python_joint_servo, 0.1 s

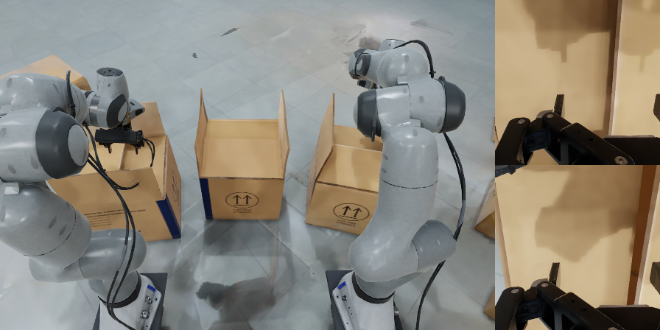R joints 15 28 -32 -96 13 99 -96, 556 -486 384, -34 8 -94, -91 24 35, 88. L joints 7 -8 -1 -141 14 131 -10, 457 449 397, -2 19 -98, -11 98 19, 88. Camera -296 0 1214, 64 -1 -77, -2 -100 0
right.servo_j([0.265, 0.486, -0.563, -1.674, 0.233, 1.731, -1.672])
right.gripper.move(0.088)
left.servo_j([0.114, -0.140, -0.020, -2.456, 0.252, 2.288, -0.166])
left.gripper.move(0.088)

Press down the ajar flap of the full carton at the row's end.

right.servo_j([0.262, 0.485, -0.563, -1.670, 0.233, 1.727, -1.675])
